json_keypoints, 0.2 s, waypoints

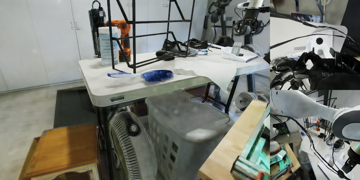R 654 365 142, 1 2 -100, -21 -98 -3, 67. Camera -636 51 253, 59 68 -43, 75 -66 -1
{"arm": {"points": [653.5, 361.8, 262.3, 663.3, 407.4, 143.4, 645.2, 322.1, 141.2]}}

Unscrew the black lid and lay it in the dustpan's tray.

{"arm": {"points": [656.7, 363.1, 260.3, 665.7, 405.4, 140.2, 646.7, 320.4, 140.4]}}
